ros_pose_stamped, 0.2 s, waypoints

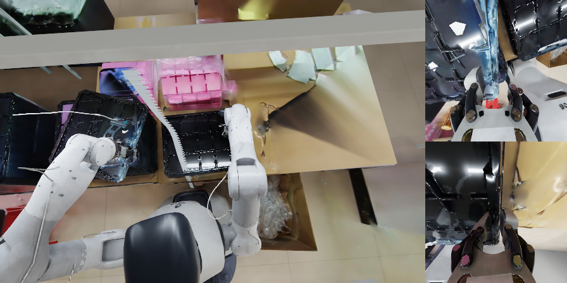R 459 -244 126, -4 6 -100, 5 -100 -6, 18. L 366 204 341, 18 -6 -98, -32 -95 0, 47. Camera 180 -138 1145, 24 -1 -97, -7 -100 0
right_pose: {position: {x: 0.4587, y: -0.2441, z: 0.1258}, orientation: {x: -0.999, y: -0.026, z: 0.020, w: 0.030}}
right_gripper: {position: 0.0178}
left_pose: {position: {x: 0.3661, y: 0.2037, z: 0.3410}, orientation: {x: 0.982, y: -0.161, z: 0.096, w: 0.014}}
left_gripper: {position: 0.0466}

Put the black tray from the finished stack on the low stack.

right_pose: {position: {x: 0.4578, y: -0.2380, z: 0.1104}, orientation: {x: -0.999, y: -0.027, z: 0.022, w: 0.039}}
right_gripper: {position: 0.0005}
left_pose: {position: {x: 0.3663, y: 0.2037, z: 0.3410}, orientation: {x: 0.982, y: -0.161, z: 0.096, w: 0.015}}
left_gripper: {position: 0.0450}
